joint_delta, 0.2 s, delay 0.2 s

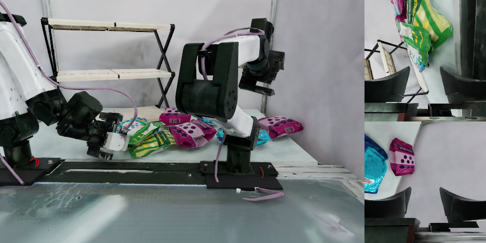R joints -29 27 35 -32 -4 -82, 202 -447 234, 83 -39 -40, 28 -33 90, 84. L joints -96 77 12 20 -49 48, 124 72 54, 71 -54 -46, -42 20 -89, 84. Camera -605 -178 324, 96 4 -28, 4 -100 0

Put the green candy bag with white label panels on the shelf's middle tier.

R496501497519494489500 L503576489598495543500
